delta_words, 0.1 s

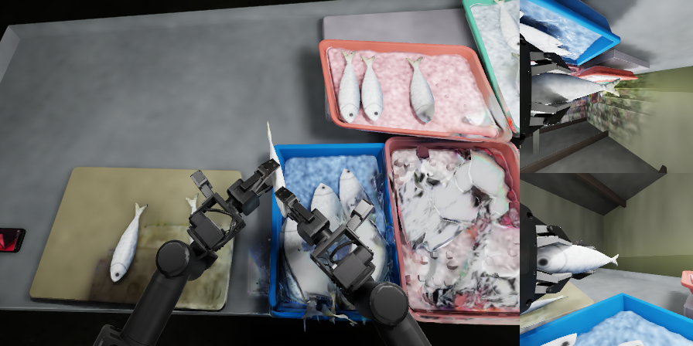R -35 760 299, -66 0 75, 0 100 0, 50. L -54 759 370, 74 0 67, 0 -100 0, 51. Camera 959, -10 90 43, 99 11 0

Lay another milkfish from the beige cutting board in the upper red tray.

R right 0 tipaway 0 close 5 L close 2
